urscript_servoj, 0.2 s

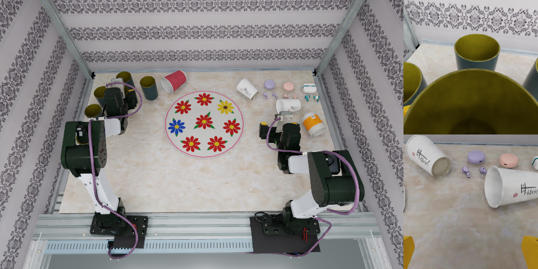R joints 2 88 20 44 5 0, 378 -298 84, 91 -3 -41, -2 -100 3, 93. L joints 5 108 55 31 -7 -4, 517 349 121, 91 17 -38, 18 -98 -1, 67. Camera -162 -1 955, 50 1 -87, 0 -100 -1
servoj([0.0377, 1.5340, 0.3575, 0.7609, 0.0798, -0.0027]) # right
rq_move(0) # right
servoj([0.0852, 1.8867, 0.9607, 0.5458, -0.1297, -0.0621]) # left
rq_move(70) # left

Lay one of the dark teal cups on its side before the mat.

servoj([0.0884, 1.8498, 0.9634, 0.5029, -0.1102, -0.0525]) # left
rq_move(87) # left
